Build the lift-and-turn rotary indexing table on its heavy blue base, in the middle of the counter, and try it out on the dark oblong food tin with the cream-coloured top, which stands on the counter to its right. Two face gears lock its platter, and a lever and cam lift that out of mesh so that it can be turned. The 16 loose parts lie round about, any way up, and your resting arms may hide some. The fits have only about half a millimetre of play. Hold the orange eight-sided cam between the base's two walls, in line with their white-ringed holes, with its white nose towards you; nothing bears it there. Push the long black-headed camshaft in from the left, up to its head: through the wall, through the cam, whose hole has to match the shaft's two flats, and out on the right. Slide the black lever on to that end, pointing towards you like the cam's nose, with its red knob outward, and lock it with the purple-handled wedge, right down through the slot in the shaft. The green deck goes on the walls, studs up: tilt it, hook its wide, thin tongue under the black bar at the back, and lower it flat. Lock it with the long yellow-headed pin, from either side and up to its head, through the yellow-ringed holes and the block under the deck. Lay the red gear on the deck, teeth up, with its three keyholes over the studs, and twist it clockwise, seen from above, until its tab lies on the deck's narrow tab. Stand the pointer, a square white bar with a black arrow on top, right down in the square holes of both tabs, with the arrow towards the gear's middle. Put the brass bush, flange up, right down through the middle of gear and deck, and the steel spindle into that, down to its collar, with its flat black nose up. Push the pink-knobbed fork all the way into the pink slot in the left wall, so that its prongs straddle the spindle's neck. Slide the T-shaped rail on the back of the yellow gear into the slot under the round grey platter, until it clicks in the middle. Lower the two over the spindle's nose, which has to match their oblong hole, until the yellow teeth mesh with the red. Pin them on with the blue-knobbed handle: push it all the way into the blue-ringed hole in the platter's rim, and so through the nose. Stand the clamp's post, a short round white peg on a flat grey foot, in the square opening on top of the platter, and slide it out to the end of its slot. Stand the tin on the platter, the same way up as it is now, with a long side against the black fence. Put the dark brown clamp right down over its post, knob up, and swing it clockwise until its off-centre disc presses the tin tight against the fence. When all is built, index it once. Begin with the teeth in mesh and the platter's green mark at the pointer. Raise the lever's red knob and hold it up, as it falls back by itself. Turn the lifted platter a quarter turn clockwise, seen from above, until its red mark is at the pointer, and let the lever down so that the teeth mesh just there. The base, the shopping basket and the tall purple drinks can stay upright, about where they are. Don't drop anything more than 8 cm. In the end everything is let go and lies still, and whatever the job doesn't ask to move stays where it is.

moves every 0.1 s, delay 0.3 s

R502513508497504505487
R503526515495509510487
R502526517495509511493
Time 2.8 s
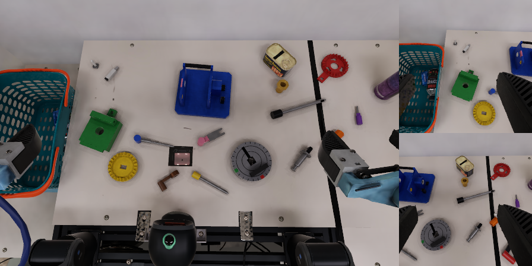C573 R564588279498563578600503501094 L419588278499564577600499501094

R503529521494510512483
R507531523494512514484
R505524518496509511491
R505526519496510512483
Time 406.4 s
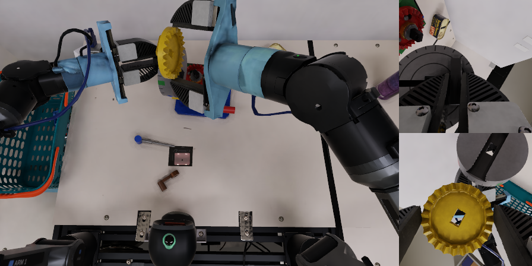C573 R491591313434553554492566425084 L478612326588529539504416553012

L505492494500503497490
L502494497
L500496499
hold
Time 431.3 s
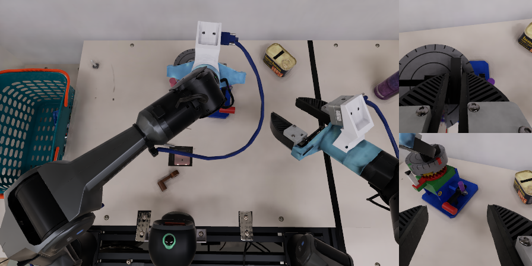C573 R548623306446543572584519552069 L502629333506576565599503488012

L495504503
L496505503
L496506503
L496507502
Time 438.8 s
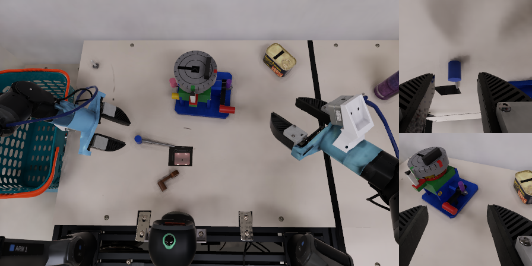C573 R548623306446543572584519552069 L446660297558581494516495599048

L505499497498501497500
L503500498
L502500499
hold
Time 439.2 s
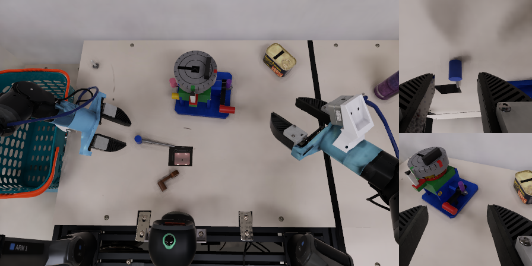C573 R548623306446543572584519552069 L447660297560580493516497599048

hold
hold
L507507501500500499500
L512513501499501499500
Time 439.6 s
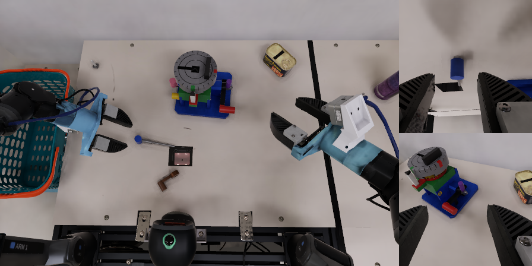C573 R548623306446543572584519552069 L447660296561579491517498599048

L515517501499501498500
L513516500
L510515499
L508513498
L507512498
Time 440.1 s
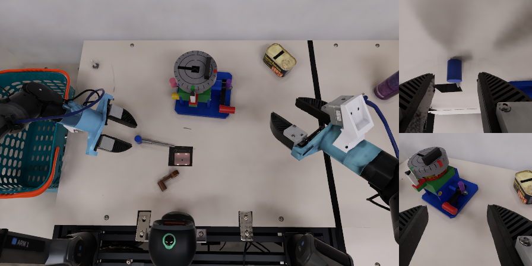C573 R548623306446543572584519552069 L450663297563577490518499598048

L507512498
L506511498
L505511498
L503507497499500501500
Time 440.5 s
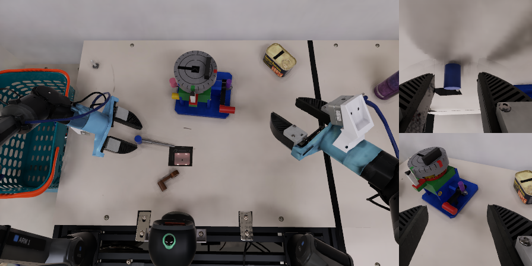C573 R548623306446543572584519552069 L453666296564577490518498598048

L502504496498500500500
L501503496
L501503496
L501502496
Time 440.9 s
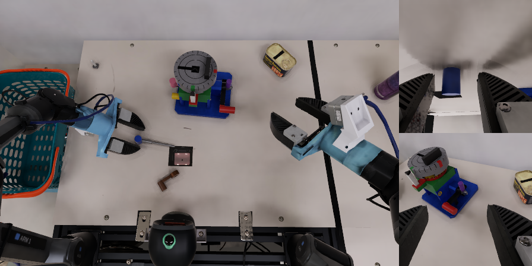C573 R548623306446543572584519552069 L454668296564577490518499598048

L501502497
L501502496
L501502496
L501502497
L500501498
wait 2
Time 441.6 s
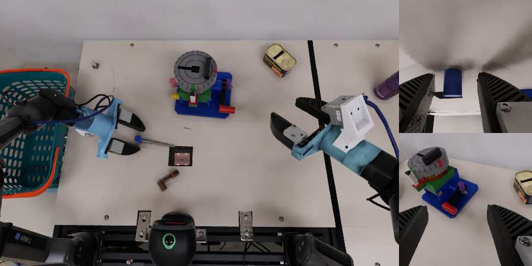C573 R548623306446543572584519552069 L455668296564576489518499598048

L500500499500500500460
L500500500500500500460
L500500500501500500465
L500500501501500500481
